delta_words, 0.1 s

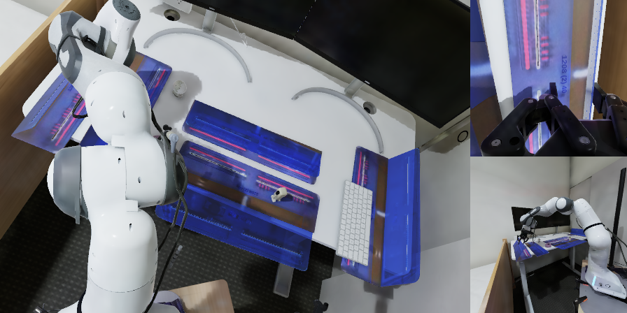R -223 920 722, -40 91 10, -87 -41 28, 46. Camera 994, 25 85 47, 96 -28 0

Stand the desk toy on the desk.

R right 9 down 19 near 10 tipaway 2 tipleft 1 open 3
